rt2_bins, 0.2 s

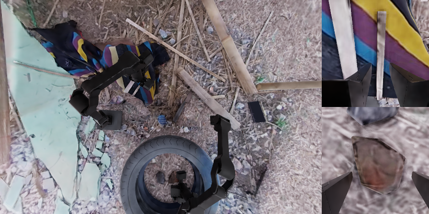R -423 -115 53, 0 24 -97, 100 2 0, 85. L 244 137 166, -8 5 -100, -52 -85 0, 26. Camera 53 4 834, 5 0 -100, 0 -100 0

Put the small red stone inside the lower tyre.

0 146 141 162 127 129 117 110 125 161 144 126 128 143 120
